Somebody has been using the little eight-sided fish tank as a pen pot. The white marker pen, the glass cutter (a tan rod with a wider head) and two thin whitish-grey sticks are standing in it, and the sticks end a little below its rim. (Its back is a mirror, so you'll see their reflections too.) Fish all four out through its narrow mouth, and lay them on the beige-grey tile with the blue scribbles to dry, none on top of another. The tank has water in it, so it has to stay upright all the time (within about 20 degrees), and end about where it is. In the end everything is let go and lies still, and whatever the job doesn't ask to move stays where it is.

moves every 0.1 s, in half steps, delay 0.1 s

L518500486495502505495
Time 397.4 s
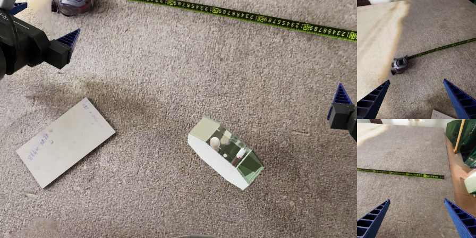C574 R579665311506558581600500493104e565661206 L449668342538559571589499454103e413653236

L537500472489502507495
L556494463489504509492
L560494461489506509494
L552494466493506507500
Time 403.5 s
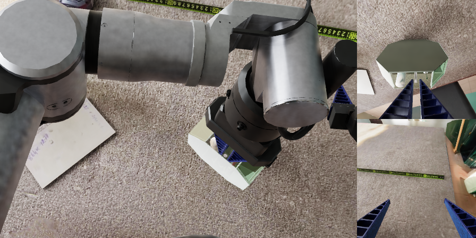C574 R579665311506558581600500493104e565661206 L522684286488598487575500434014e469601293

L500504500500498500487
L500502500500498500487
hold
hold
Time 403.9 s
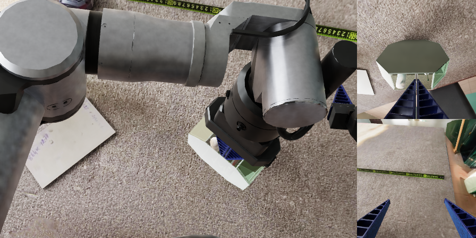C574 R579665311506558581600500493104e565661206 L522684286488598487576500435004e470602292

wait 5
L502496500496500502497
L506492501493500505497
L506478499495500505497
L502466504
L500440500
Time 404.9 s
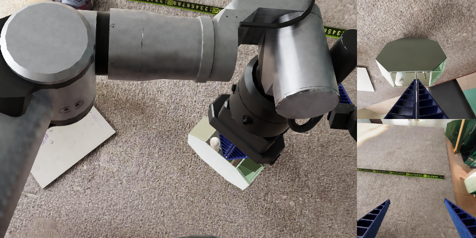C574 R579665311506558581600500493104e565661206 L522682286486598483576500435004e472600292

L498420498
L498406498e496434502
L496404496e498428500
L494394499
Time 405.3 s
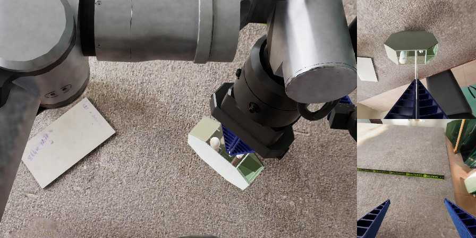C574 R579665311506558581600500493104e565661206 L522666285486597482576499435004e470591293

L493386495
L480400498
L464420502504502498497e459434497
L444460507507504495497e432444502
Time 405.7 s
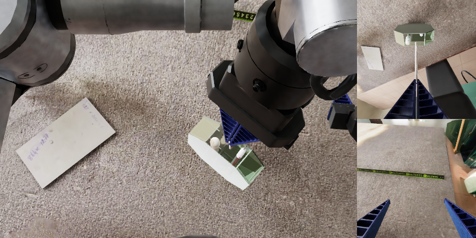C574 R579665311506558581600500493104e565661206 L519645284486598483576499435004e466579292

L433492510511504493497
L428508504507504495497
L430512504507504493497
L430514506509502493497e411484494
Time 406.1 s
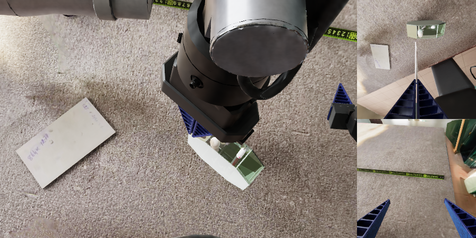C574 R579665311506558581600500493104e565661206 L506643286491599489575499434004e450572293

L428514506507502493497e412484488
L428516506507504493497
L428522506509504493497
L434522504507504493497
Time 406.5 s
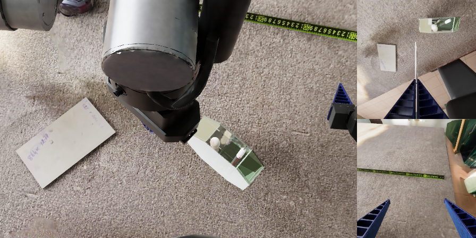C574 R579665311506558581600500493104e565661206 L491646288497600495574499433004e432571291

L436526501507504493497
L436530503509502493497
L442528501507502493497
L444532503507502493497
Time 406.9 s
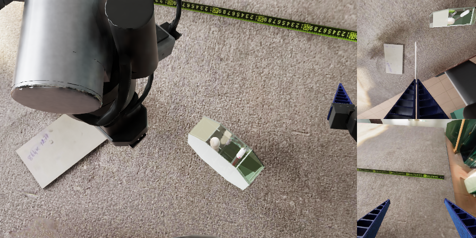C574 R579665311506558581600500493104e565661206 L479651290503600502573499432004e415572285

L442538505509504491497
L450532500505502493497
L451534498505502493497
L448542502509504491497
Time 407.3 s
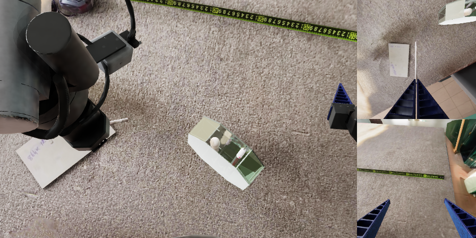C574 R579665311506558581600500493104e565661206 L468658292510599508572498430004e402573275

L455536497505502495497
L457536497505500495497
L452544504509502491497
L461534496505502493497
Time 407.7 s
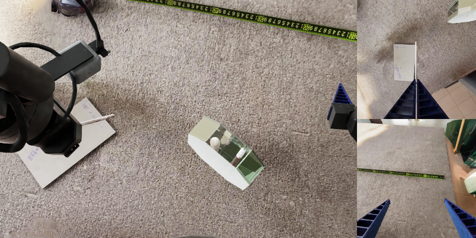C574 R579665311506558581600500493104e565661206 L459666293516598514570499429004e393574265

L463536496505500493497
L456544503509502489497
L465534494503500494497
L466532498505500495497
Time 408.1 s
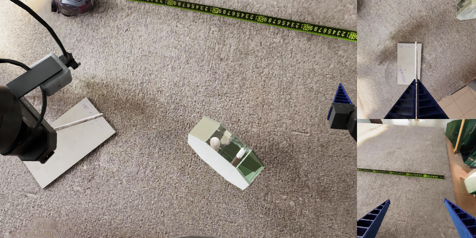C574 R579665311506558581600500493104e565661206 L451674294522596519569498428004e387573255

L460540505511502491497
L450550500509500489497
L450548500509502489497
L452546502511500491497
